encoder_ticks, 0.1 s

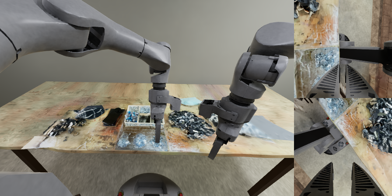R joints 33 -72 -119 -133 137 -79 -42, 64 -241 119, 0 0 -100, 78 -62 0, 58. L joints -22 3 120 -78 -63 55 -64, 144 -21 83, -33 1 -94, -94 2 33, 17. Base. Camera -225 23 552, 84 1 -54, 1 -100 0
2427,1234,690,537,3607,1145,1565,58,1800,2085,3416,1158,1328,2679,1320,17,0,0,2048

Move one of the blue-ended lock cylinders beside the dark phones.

2427,1233,691,537,3608,1145,1565,58,1800,2085,3416,1158,1329,2679,1320,17,9,0,2048
